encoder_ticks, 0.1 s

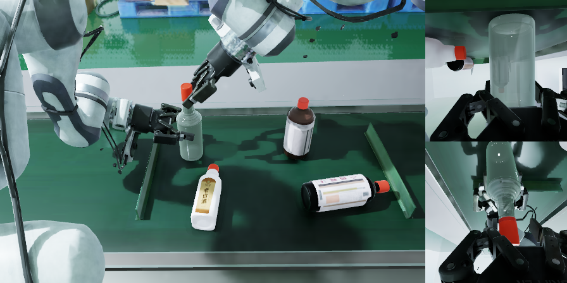R joints 12 26 20 -106 50 139 -101, 554 138 206, -5 68 -73, -100 -4 3, 56. L joints 6 41 2 -111 -77 99 152, 566 136 96, 0 -96 -27, 100 -1 3, 66. Camera -186 38 702, 75 4 -66, 3 -100 -4
2184,2347,2277,843,2617,3628,899,56,2118,2510,2066,789,1169,3178,3774,66

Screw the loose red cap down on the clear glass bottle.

2326,2334,2164,928,2307,3576,1223,56,2113,2521,2070,794,1174,3187,3766,25
